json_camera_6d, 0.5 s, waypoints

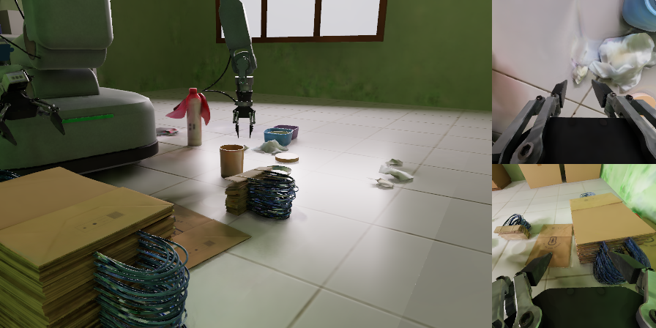R -444 -54 806, 65 71 -28, -61 26 -75, 101. L -8 -118 1568, 0 96 29, 99 4 -12, 47. Camera 413, 0 -96 -29
{"right": {"position": [-0.444, -0.054, 0.806], "rotation": [0.456, -0.656, -0.601, -0.610, 0.261, -0.748], "gripper": 0.101}, "left": {"position": [-0.008, -0.118, 1.568], "rotation": [0.123, -0.292, 0.948, 0.992, 0.041, -0.116], "gripper": 0.047}}

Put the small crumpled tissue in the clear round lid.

{"right": {"position": [-0.444, -0.054, 0.806], "rotation": [0.456, -0.656, -0.601, -0.610, 0.261, -0.748], "gripper": 0.101}, "left": {"position": [-0.006, -0.076, 1.581], "rotation": [0.273, -0.280, 0.920, 0.962, 0.083, -0.260], "gripper": 0.048}}
